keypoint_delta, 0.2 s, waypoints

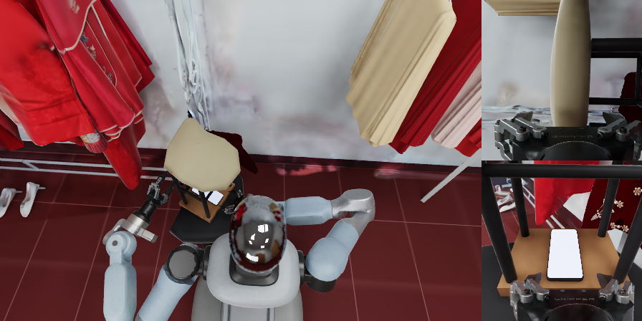R -84 1289 533, -70 55 44, 53 -1 85, 86. L -266 953 487, 50 -8 87, 4 100 7, 103. Camera 1817, 0 86 50, 100 0 0

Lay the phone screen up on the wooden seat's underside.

R522488484500500499499501499 L486500494490507504493498505
